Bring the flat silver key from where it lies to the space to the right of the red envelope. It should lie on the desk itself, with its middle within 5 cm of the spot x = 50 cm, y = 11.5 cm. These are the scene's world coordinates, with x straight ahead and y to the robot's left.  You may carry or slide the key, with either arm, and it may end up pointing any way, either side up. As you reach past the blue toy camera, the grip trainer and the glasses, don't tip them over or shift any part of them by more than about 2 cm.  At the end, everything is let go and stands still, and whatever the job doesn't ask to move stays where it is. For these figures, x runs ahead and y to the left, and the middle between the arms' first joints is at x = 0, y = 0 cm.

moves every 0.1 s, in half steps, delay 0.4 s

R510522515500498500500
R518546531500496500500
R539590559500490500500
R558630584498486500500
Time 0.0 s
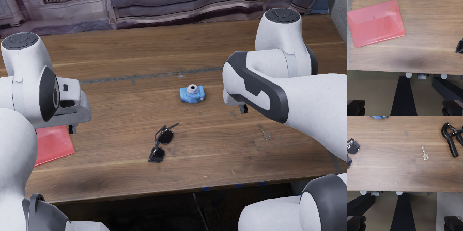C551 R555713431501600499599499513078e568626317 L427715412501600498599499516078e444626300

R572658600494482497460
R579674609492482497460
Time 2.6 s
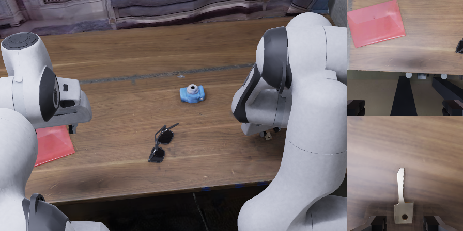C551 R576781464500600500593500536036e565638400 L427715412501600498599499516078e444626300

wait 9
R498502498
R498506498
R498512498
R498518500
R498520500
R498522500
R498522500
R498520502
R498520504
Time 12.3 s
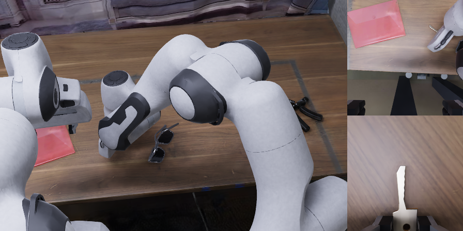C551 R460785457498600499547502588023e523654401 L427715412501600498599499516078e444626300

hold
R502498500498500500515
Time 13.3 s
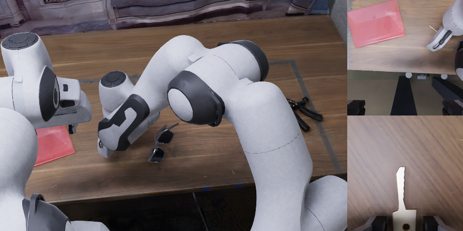C551 R460785458499600501548499588035e522654400 L427715412501600498599499516078e444626300

R551424452
R544448455
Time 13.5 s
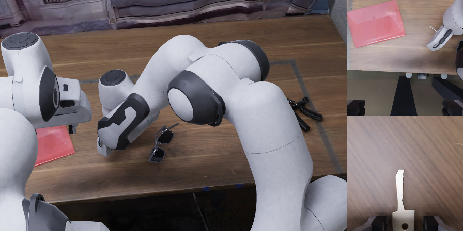C551 R459783458499600501548499588035e523653400 L427715412501600498599499516078e444626300

R535466462
R526480467
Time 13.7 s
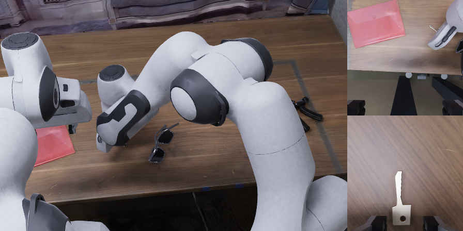C551 R460779458500600502548498588035e524650398 L427715412501600498599499516078e444626300

R520486472
R517488476
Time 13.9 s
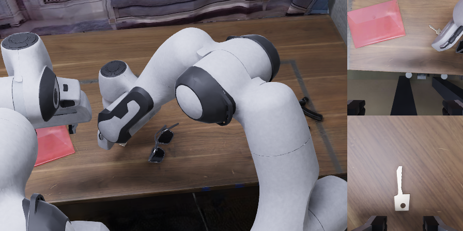C551 R462773457500600503548498588035e526646395 L427715412501600498599499516078e444626300

R517486478
R514486482
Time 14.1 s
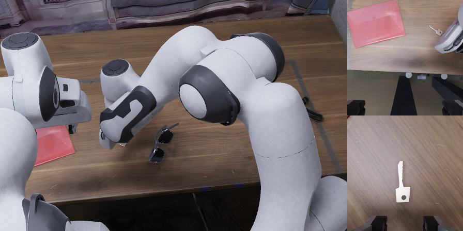C551 R463772456500600502548498588035e527645395 L427715412501600498599499516078e444626300

R512486487
R507490493
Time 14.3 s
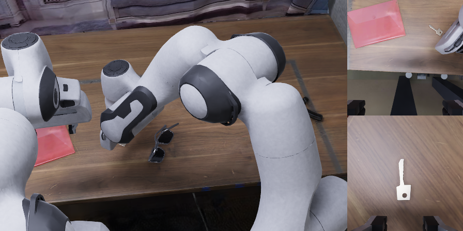C551 R464772455500600502548498588035e528644394 L427715412501600498599499516078e444626300

R502496496
hold
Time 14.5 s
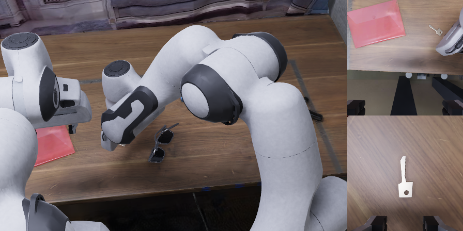C551 R465772454500600501549499587035e528644394 L427715412501600498599499516078e444626300

R498504502
R496506503
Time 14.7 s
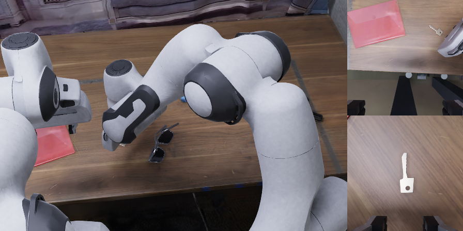C551 R466771453500600500549500587035e529642393 L427715412501600498599499516078e444626300

R496506503
R496506503
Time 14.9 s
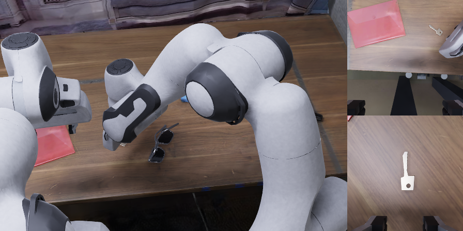C551 R466770453500600500548500587035e530642393 L427715412501600498599499516078e444626300

R496506503
R496506503
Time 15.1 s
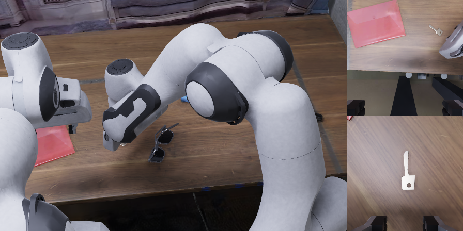C551 R466770452500600500548500588035e530642393 L427715412501600498599499516078e444626300

R496506503
R496504503
R496504503
R496504503
R495502505
R495500505
R496500503
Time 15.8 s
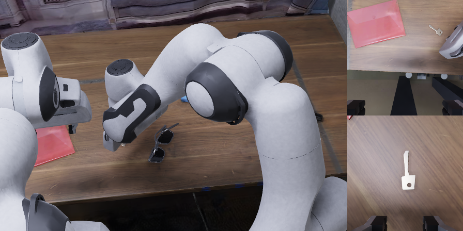C551 R466770452500600500548500588035e530642393 L427715412501600498599499516078e444626300

hold
hold
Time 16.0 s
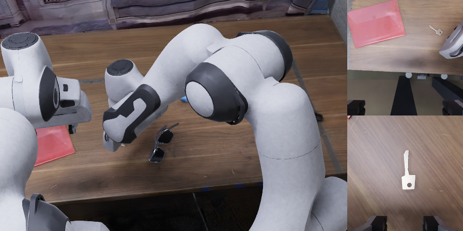C551 R466770452500600499548501588035e530642393 L427715412501600498599499516078e444626300

hold
hold
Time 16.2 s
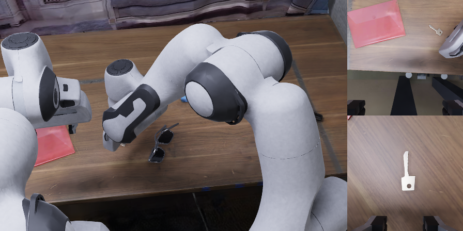C551 R466770453500600500548501588035e530642393 L427715412501600498599499516078e444626300

hold
hold
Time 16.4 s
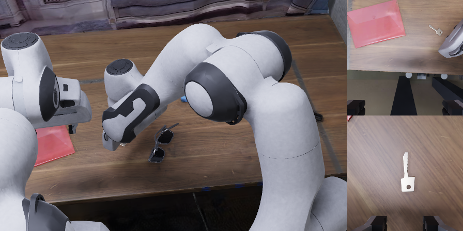C551 R466770453500600500548501588035e530642393 L427715412501600498599499516078e444626300

hold
hold
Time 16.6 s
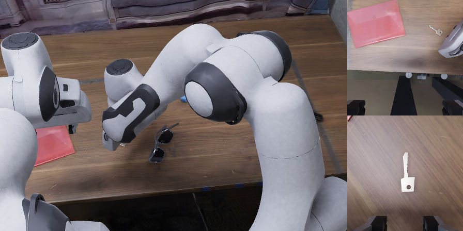C551 R466771453500600500548501588035e530642393 L427715412501600498599499516078e444626300

hold
hold
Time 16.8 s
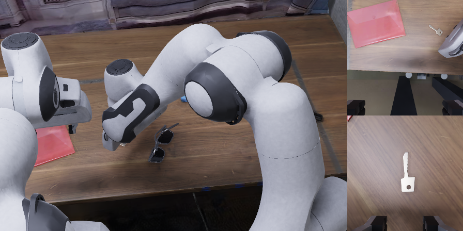C551 R466771453500600500548501588035e530642393 L427715412501600498599499516078e444626300

hold
hold
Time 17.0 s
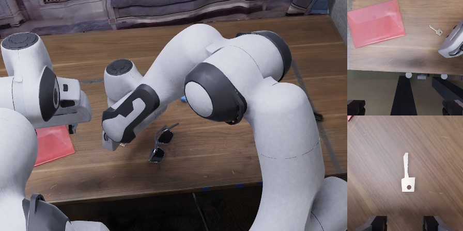C551 R466771453500600500548501588035e530642393 L427715412501600498599499516078e444626300

hold
hold
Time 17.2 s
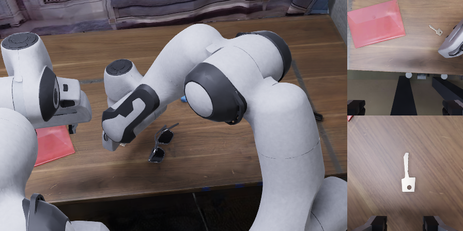C551 R466771453500600500548501588035e530642393 L427715412501600498599499516078e444626300

done
